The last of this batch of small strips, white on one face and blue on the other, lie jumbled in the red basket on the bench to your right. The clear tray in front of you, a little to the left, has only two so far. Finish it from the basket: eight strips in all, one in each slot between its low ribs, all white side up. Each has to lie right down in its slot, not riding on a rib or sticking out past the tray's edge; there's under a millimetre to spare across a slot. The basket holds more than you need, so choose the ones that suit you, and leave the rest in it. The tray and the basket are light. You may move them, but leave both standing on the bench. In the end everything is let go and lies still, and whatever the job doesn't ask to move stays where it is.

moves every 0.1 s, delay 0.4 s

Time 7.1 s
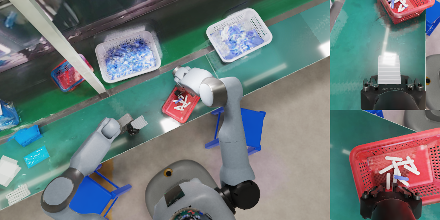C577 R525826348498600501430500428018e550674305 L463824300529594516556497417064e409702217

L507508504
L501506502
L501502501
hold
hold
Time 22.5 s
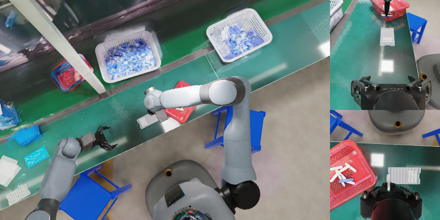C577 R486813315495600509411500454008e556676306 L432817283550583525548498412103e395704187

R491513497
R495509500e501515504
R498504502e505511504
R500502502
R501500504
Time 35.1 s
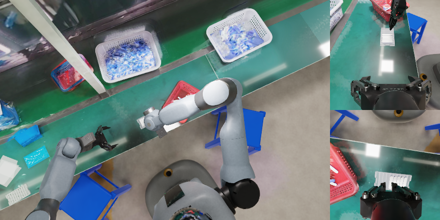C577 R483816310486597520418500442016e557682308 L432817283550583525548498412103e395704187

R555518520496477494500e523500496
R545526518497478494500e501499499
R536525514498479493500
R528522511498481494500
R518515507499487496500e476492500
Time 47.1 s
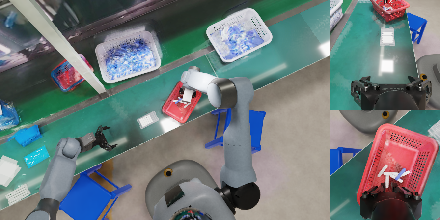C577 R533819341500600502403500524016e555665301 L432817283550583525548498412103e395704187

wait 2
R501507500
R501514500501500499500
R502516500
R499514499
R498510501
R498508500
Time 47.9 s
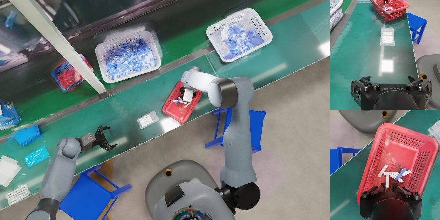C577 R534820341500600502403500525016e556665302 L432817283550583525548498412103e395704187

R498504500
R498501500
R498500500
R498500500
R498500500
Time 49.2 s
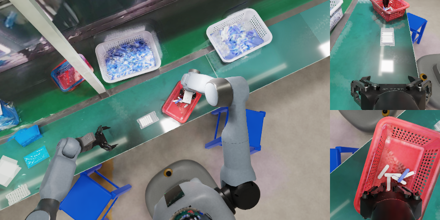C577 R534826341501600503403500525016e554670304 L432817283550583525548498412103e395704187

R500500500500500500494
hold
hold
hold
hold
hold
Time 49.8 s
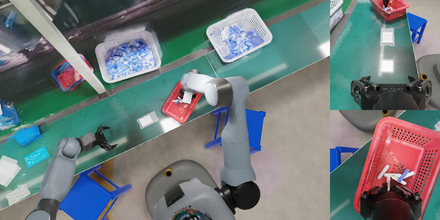C577 R534826341501600503403500525008e554669303 L432817283550583525548498412103e395704187

R500497500
R500494500
R498487499500498500500
R497483498500496500500
R491478495500491500500
R487475491500488500500
R478473487500485501500
R471474483499483501500e501482489
R461478478499482500500e498487491
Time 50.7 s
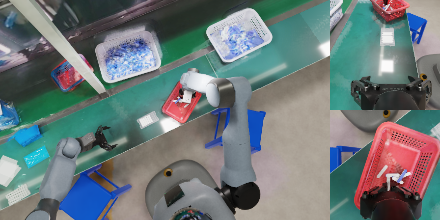C577 R533820341500600503402500520008e554666302 L432817283550583525548498412103e395704187

R455482475500482500500
R451490471500481500500
R450496470499481500500e488504500
R457500474499482500500e496510506
R462501478499485501500
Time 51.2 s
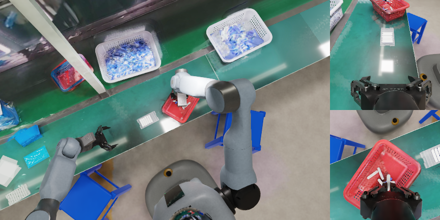C577 R516808332500600502401500488008e552658297 L432817283550583525548498412103e395704187

R477501487499488501500
R483500490499488500500e504509507
R494500497500494500500e509508508
R497500499
hold
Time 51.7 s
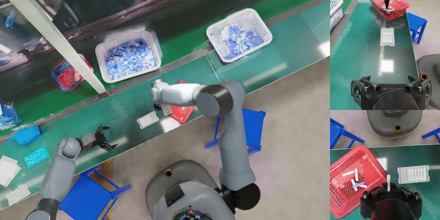C577 R496807320499600501409500458008e546659296 L432817283550583525548498412103e395704187

hold
hold
hold
hold
hold
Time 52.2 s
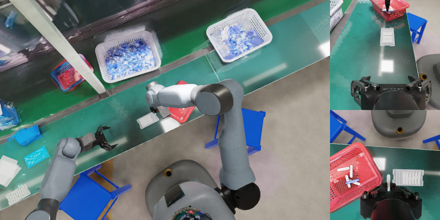C577 R494807319499600502412500453008e546661297 L432817283550583525548498412103e395704187

hold
R497505498502500501500
R493509496504500502500
R486518488506499503500
R479525484507498503500e493521510
R479527481506498503500e494527513
R480526483505499504500
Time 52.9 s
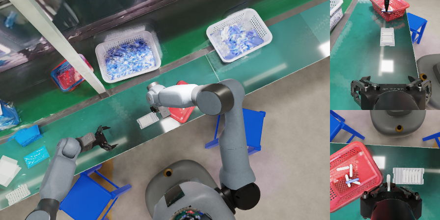C577 R493808319497600505411500454008e546663298 L432817283550583525548498412103e395704187

R487521489504499502500
R490517490502498501500e495520507
R493511495e504519509
R496509498
R498504501
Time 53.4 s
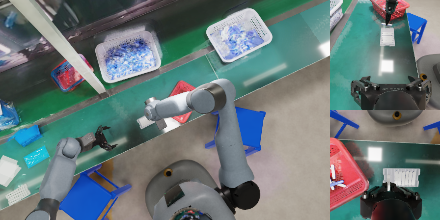C577 R485819315491598516411500454008e543670301 L432817283550583525548498412103e395704187

R498501501
hold
hold
hold
hold
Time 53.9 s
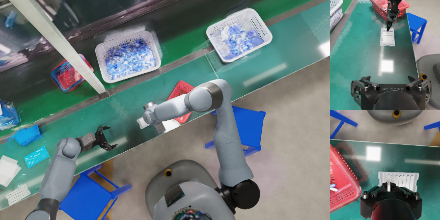C577 R483824313490598517412500452008e542676303 L432817283550583525548498412103e395704187

hold
hold
R498499500
R498499499
R498499499
Re504504503
Re504504503
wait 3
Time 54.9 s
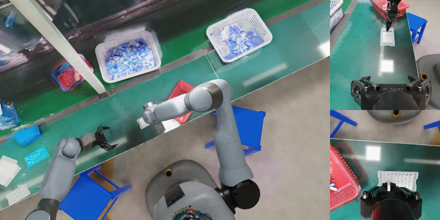C577 R482823313490598517412500452008e542676303 L432817283550583525548498412103e395704187

hold
R502500500
R502500501
hold
Re504504503
Re504504503
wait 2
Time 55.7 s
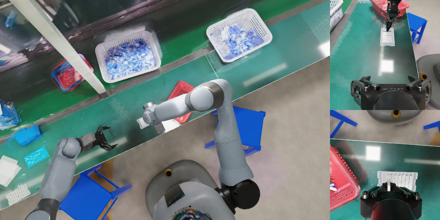C577 R482823313490598517412499452008e544677304 L432817283550583525548498412103e395704187

hold
hold
R499501499
hold
hold
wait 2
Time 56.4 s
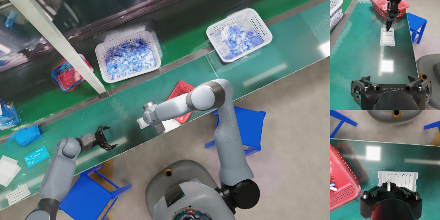C577 R482824313490598517412499452008e544678305 L432817283550583525548498412103e395704187

hold
hold
R500500500500500500510
R500500500500500500510
R500500500500500500507
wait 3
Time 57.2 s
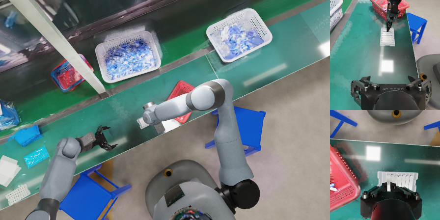C577 R482824313490598517412499452015e544678305 L432817283550583525548498412103e395704187

hold
R502492500
R504484500
R513467504498501499500
R522456508497501498500
R536458518497501498500e550474496
R550468521496501498500e556482497
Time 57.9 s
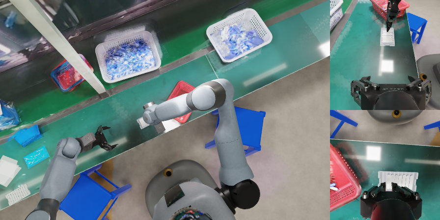C577 R483822313490598517412500452016e547676304 L432817283550583525548498412103e395704187

R559493523495502498500
R558511523495502498500
R555524519495502497500
R547526518496502497500
R538523513496501498500
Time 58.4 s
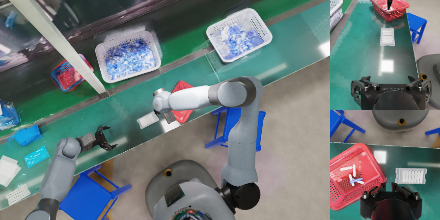C577 R502805322494599511412499453016e567667303 L432817283550583525548498412103e395704187

R531519512496501498500
R521513508497501499500
R514509506
R507504502
R503501499
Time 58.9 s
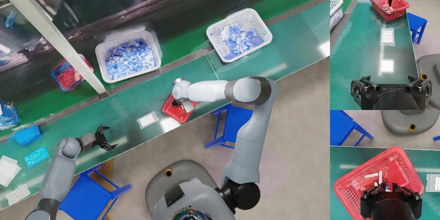C577 R523815329498600504411500455016e579672305 L432817283550583525548498412103e395704187

hold
hold
R501507499
R501513498499501499500
R501516499
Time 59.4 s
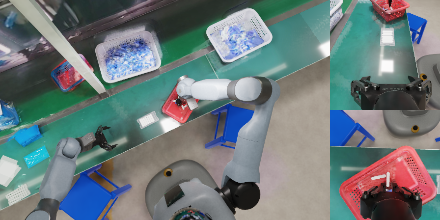C577 R527818332498600503411500455016e581674306 L432817283550583525548498412103e395704187

R498513500
R497509500
R497507500
R497504500
R497501500e492497500
R497499500e493496500
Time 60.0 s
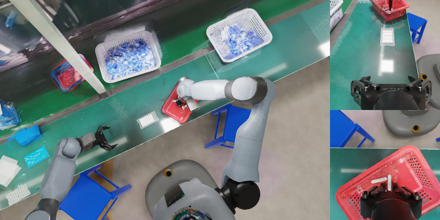C577 R529824331499600501410500457016e579678307 L432817283550583525548498412103e395704187

hold
hold
hold
hold
hold
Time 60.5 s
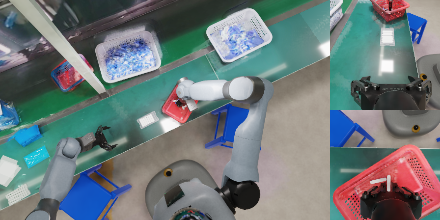C577 R528826331499600501410500457016e578678307 L432817283550583525548498412103e395704187

hold
hold
R500500499500499500490
R500500500500499500490
R500500500500500500494
hold
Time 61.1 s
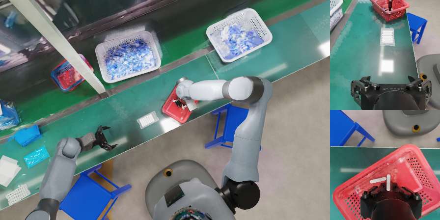C577 R528825331499600502410500456016e577678307 L432817283550583525548498412103e395704187

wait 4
R500495500
R500490500
R493480497
R488472494
R473465490
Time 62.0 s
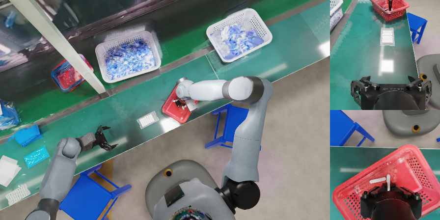C577 R528825331499600502410500456008e577677307 L432817283550583525548498412103e395704187

R461462486500498501500
R451468483500497501500
R448476481e462484493
R451491483e460494497
R457501487500498500500
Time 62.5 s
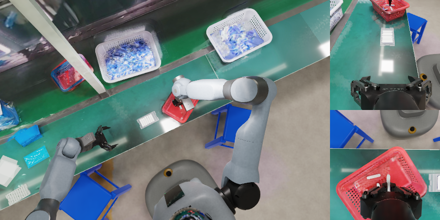C577 R521813329500600502410500457008e575670305 L432817283550583525548498412103e395704187

R472506490
R480505494
R491502498
R496501499
hold
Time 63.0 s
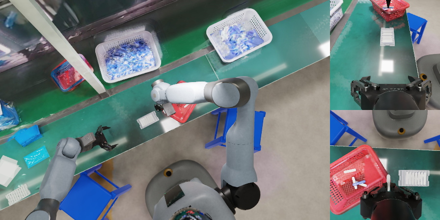C577 R498806320499600501411500454008e559666302 L432817283550583525548498412103e395704187

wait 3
R494501497502500501500
R490502494505500503500
R486514488506499503500
R483524486507499504500
R485530485507499504500
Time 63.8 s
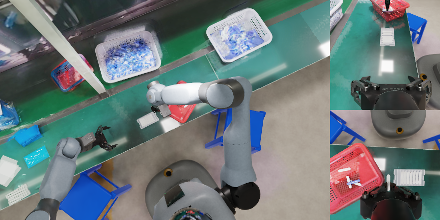C577 R494807320499600503411500454008e554667303 L432817283550583525548498412103e395704187

R489530486506499503500
R493524490504499502500
R495519493e497519507
R497512498e503517507
R499509500
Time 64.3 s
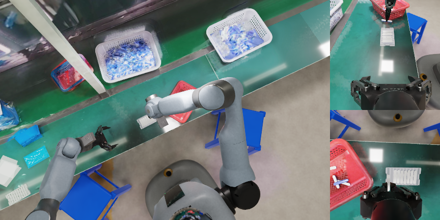C577 R487816316492599515411500454008e549671303 L432817283550583525548498412103e395704187

R501503503
R501501502
R501500502
R501500502
R501500502
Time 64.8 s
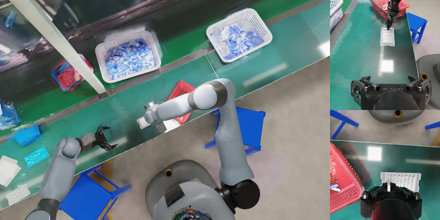C577 R485823313491598517412500453008e546678305 L432817283550583525548498412103e395704187

R501500502
hold
hold
hold
hold
hold
R501500500
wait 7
R500500501501500500507
R500500501501500500507
R501500500500500500506
hold
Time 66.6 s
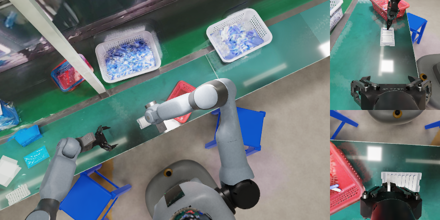C577 R485823314491598517412500453008e547678305 L432817283550583525548498412103e395704187

hold
hold
hold
R500493500
R500486500
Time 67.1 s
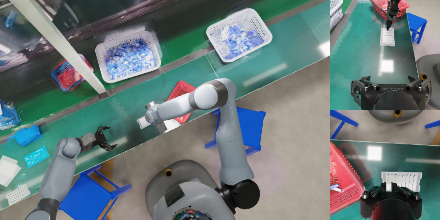C577 R485823314491598518412500453014e547677305 L432817283550583525548498412103e395704187

R503470499
R506458498
R511455497
R517458495
R518467493
R517474495e528486494
R513483496e521492497
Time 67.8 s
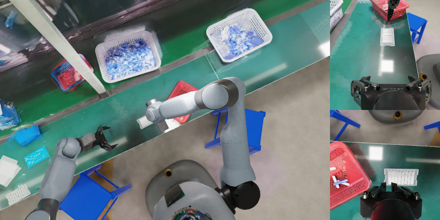C577 R488808314491598518412500453014e555668303 L432817283550583525548498412103e395704187

R507488497
R502494498
R500498499
hold
hold
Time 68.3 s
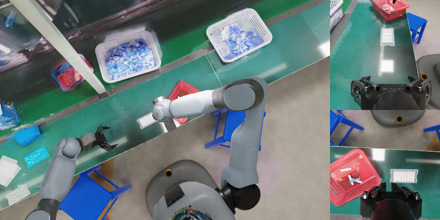C577 R495797312491598518411500453014e566660300 L432817283550583525548498412103e395704187

hold
hold
hold
hold
hold
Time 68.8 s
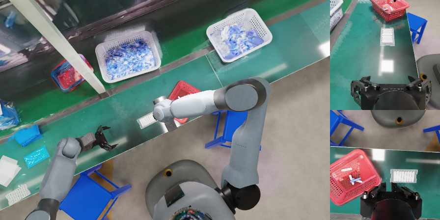C577 R495796312490598518412500453014e567659299 L432817283550583525548498412103e395704187

hold
hold
hold
hold
hold
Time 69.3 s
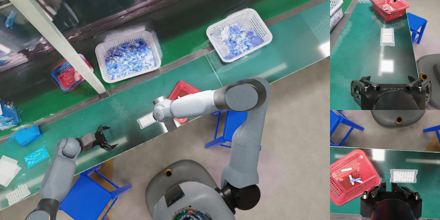C577 R495796312490598518412500453014e567659299 L432817283550583525548498412103e395704187

done
